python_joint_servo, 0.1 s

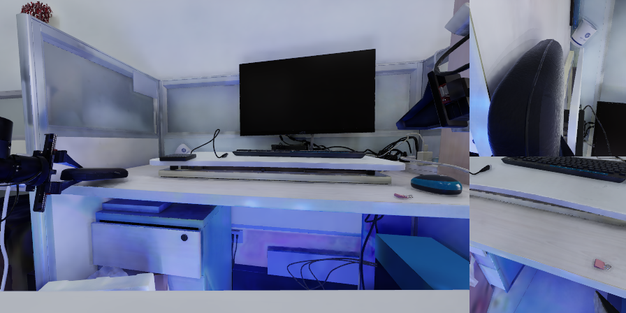R joints -5 2 5 -17 -15 -2, 231 -276 131, 93 20 -30, 20 -98 -3, 88. L joints 20 128 48 67 35 -83, 490 382 31, 94 -25 -23, 23 -4 97, 30. Camera -50 -18 112, 100 1 -7, 1 -100 -1
right.servo_j([-0.086, 0.036, 0.082, -0.296, -0.270, -0.038])
right.gripper.move(0.088)
left.servo_j([0.357, 2.238, 0.845, 1.169, 0.611, -1.442])
left.gripper.move(0.030)

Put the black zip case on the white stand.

left.servo_j([0.330, 2.083, 0.877, 1.006, 0.600, -1.443])
left.gripper.move(0.015)
